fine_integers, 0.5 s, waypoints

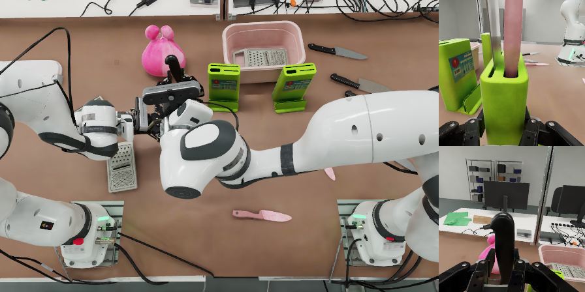R 365 146 427, 95 13 -28, 14 -99 4, 29. L 348 179 134, 14 -93 -34, -99 -15 0, 49. Camera -45 29 1035, 32 1 -95, -1 -100 -1
36469,14586,42734,-24639,-2160,-18463,2908,34791,17874,13373,15959,-13633,11134,4867

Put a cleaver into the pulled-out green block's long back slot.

36740,11616,32374,-24062,-1638,-18226,0,34789,17890,13354,15954,-13634,11137,898
